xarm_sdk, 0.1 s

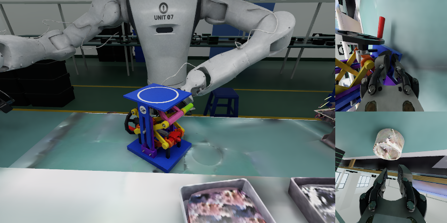R 456 -633 111, 43 -38 -82, 42 89 -19, 28. L 321 -33 29, 39 -69 -61, -69 22 -69, 0. Camera 844 18 394, -87 0 -49, 0 100 0
right.set_servo_cartesian([455.8, -633.5, 111.0, -167.2, 32.8, 161.4])
right.set_gripper_position(196)
left.set_servo_cartesian([321.4, -32.9, 29.4, -131.3, -22.7, -131.7])
left.set_gripper_position(0)

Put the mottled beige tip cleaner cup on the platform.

right.set_servo_cartesian([462.2, -632.7, 101.2, -172.6, 32.1, 158.0])
right.set_gripper_position(198)
left.set_servo_cartesian([316.4, -23.9, 16.0, -133.9, -22.2, -130.3])
